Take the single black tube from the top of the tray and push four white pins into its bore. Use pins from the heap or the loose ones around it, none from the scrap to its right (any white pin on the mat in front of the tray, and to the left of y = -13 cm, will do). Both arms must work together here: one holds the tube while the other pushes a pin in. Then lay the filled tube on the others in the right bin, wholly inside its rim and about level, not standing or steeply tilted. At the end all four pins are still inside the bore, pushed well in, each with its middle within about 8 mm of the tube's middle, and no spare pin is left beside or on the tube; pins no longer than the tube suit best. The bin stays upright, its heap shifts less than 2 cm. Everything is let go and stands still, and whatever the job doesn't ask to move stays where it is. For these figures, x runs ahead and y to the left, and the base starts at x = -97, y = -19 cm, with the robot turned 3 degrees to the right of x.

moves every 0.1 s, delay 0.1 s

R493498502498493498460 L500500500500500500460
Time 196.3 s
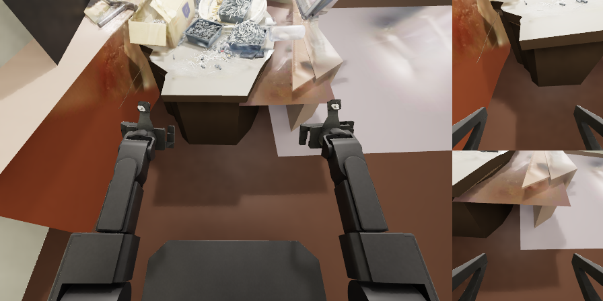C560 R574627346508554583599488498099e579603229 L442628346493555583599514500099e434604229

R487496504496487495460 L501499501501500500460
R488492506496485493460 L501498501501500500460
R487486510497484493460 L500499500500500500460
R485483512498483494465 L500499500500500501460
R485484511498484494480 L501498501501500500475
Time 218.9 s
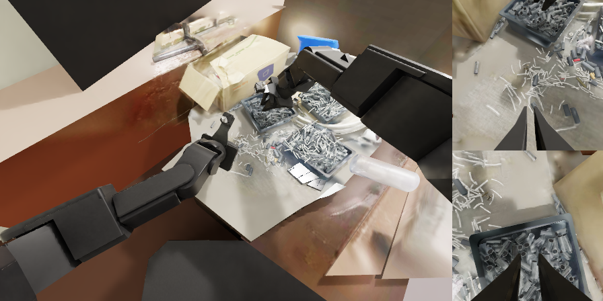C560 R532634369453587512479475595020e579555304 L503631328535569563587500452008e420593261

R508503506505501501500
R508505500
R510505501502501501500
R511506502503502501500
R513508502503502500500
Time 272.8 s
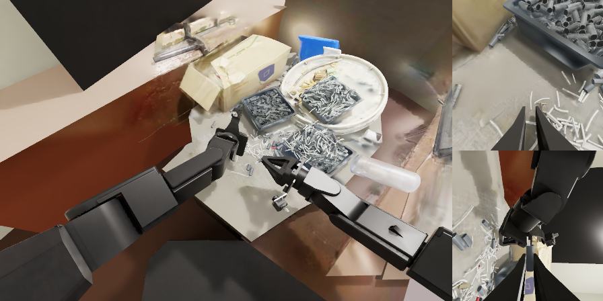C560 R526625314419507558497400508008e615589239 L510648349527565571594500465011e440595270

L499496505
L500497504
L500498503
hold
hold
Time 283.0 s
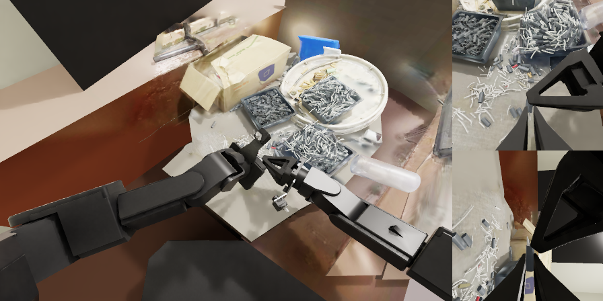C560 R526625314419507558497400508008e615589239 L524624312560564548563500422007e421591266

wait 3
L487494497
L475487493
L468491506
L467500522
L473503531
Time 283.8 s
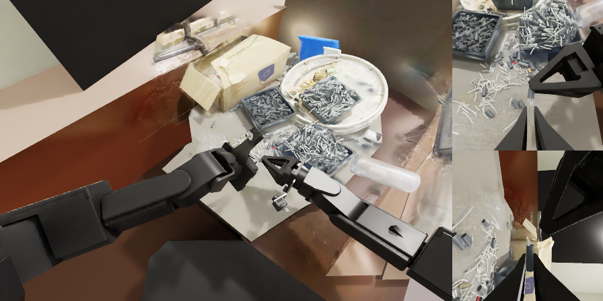C560 R526625314419507558497400508008e615589239 L519621310562564545560498420008e416589265

L472508530501490502513
L472513522500484502513
L475517511499482501508
L478520504498482500500
L481519502498482499500
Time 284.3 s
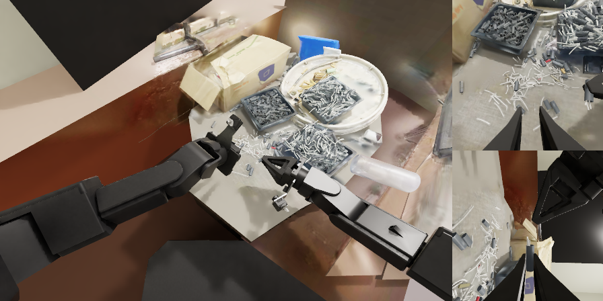C560 R526625314419507558497400508008e615589239 L507625322550564558575501434020e414588264

L484516503499482499500
L483516503499482499500
L482518502499482499500
L481518503499481500500
L481518503498481500500
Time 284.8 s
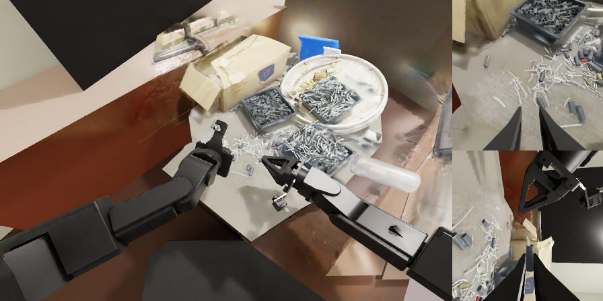C560 R526625314419507558497400508008e615589239 L499632325529564571592501461020e419595256

L483518503498482499500
L481518503499481500500
L481520503499481500500
L485520503498482499500
L490514500498488500500
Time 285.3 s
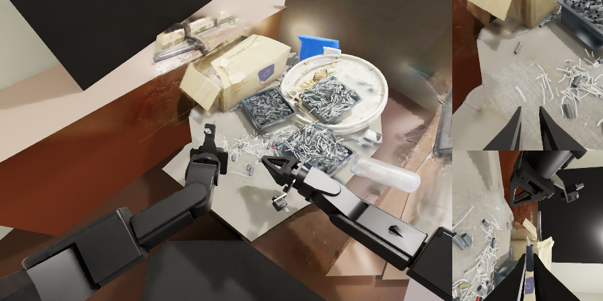C560 R526625314419507558497400508008e615589239 L490639329506564577600500493020e427601251

L496512502499496500500
L497513504
L496515505
L497511504
L498508504
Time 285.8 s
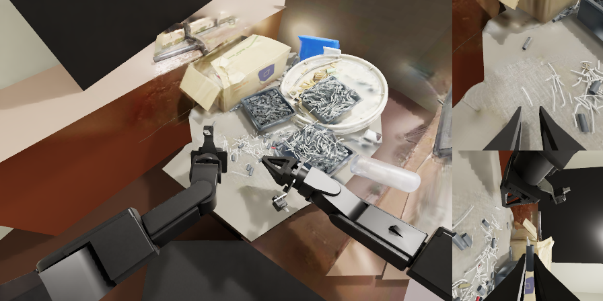C560 R526625314419507558497400508008e615589239 L489644331501564577600500499020e432602251

L498506505
L498506506
L499505507
L497503506
L497501503
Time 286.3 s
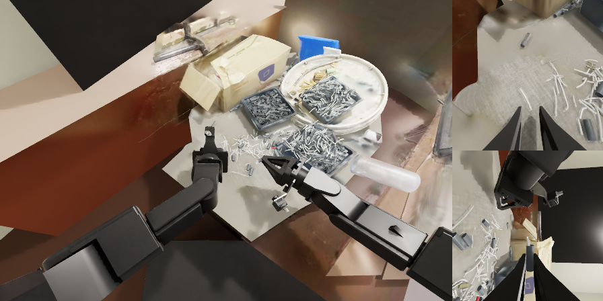C560 R526625314419507558497400508008e615589239 L490647333501565576600500499020e433603251

L498500502
L498499502
L498500501
L498499501
hold
hold
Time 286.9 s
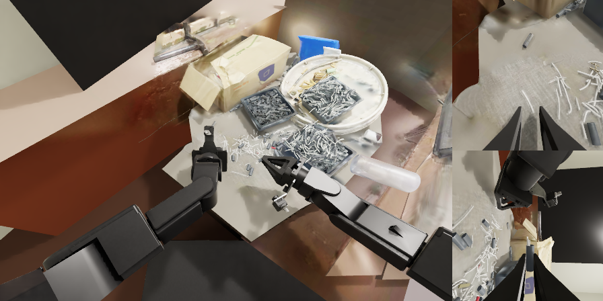C560 R526625314419507558497400508008e615589239 L489648334500565576600500499020e434603252

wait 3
L501503501
L501505502
L501507503
L500507503
L499506504
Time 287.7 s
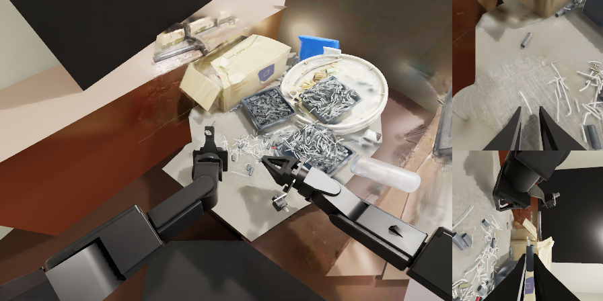C560 R526625314419507558497400508008e615589239 L490649334501565576600499499020e434603252

L500505504
L500503504
L500501502
L499501501
hold
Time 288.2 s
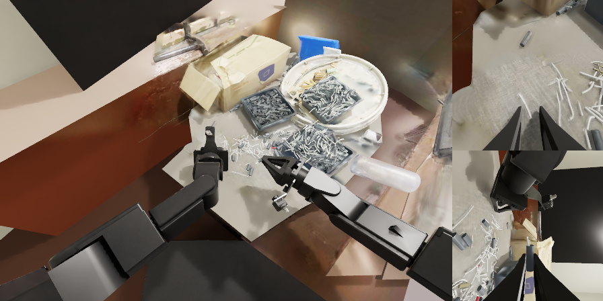C560 R526625314419507558497400508008e615589239 L490650335501564576600500500020e435603252

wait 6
L500501500500499501495
L500501500500499500495
L501501500500500500492
L499501499500500500493
L499501499500500500494
L498501499500500500495
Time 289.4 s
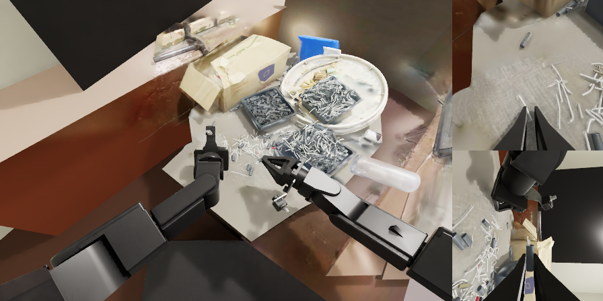C560 R526625314419507558497400508008e615589239 L490650336500564577600500500007e436603252

L498501499499500500495
hold
hold
hold
L500500500500500500506
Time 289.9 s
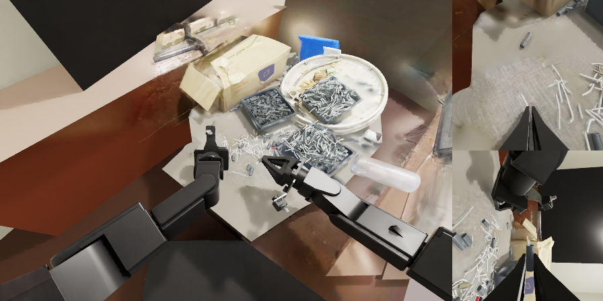C560 R526625314419507558497400508008e615589239 L490650336500564577600500500003e435603253

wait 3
L501485498500507500500
L502470495500514500500
L500468493503519501500
L504471494504519500500
L509478489503519500500
L511482485502520500500
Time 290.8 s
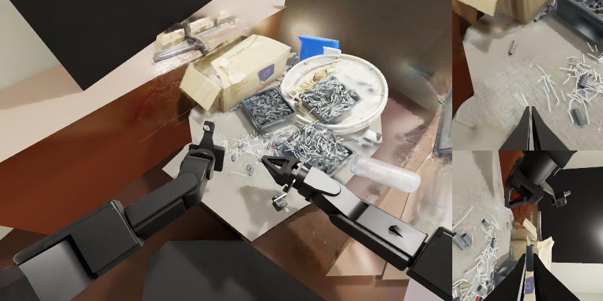C560 R526625314419507558497400508008e615589239 L491642332519566573597499476003e423598254

L508484484502520500500
L506483486502519500500
L507483485502519501500
L508483485502519501500
L509483484502519500500
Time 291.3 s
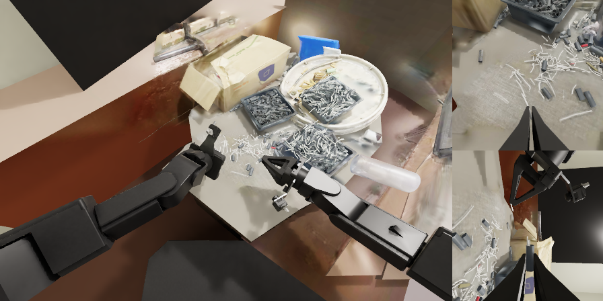C560 R526625314419507558497400508008e615589239 L496636324542565563583499445003e411591255

L508483484502519500500
L508484484501519500500
L507484485502519500500
L507484485502519500500
L506486484501518501500
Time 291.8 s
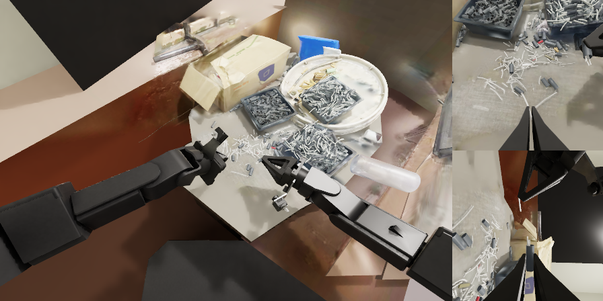C560 R526625314419507558497400508008e615589239 L502629315561565545560499420003e404583260

L505487485502518501500
L505487485502519500500
L504488485501519500500
L504489486501518501500
L506490487501518501500
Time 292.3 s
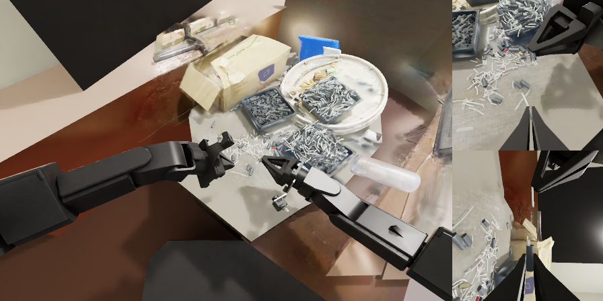C560 R526625314419507558497400508008e615589239 L506623307574564522530499405003e401575266

L508491487501518501500
L504496496501510501500
L507501503
L511506503
L515505502
